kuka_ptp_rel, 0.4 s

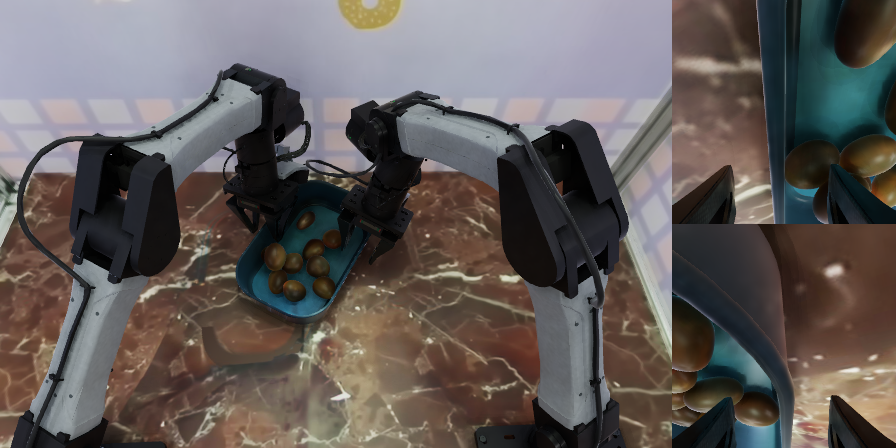R joints 29 123 95 -69 -24 55, 301 -68 51, -29 30 -91, -49 -86 -13, 47. L joints -30 141 127 -91 9 2, 349 84 47, -30 0 -95, -49 -86 16, 47. Camera -81 -6 709, 55 -3 -83, -4 -100 1

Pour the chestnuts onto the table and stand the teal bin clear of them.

R: GRIP(3.6)
L: PTP_REL {A1 0.05, A2 0.29, A3 0.49, A4 -0.41, A5 0.11, A6 0.01}
L: GRIP(5.1)
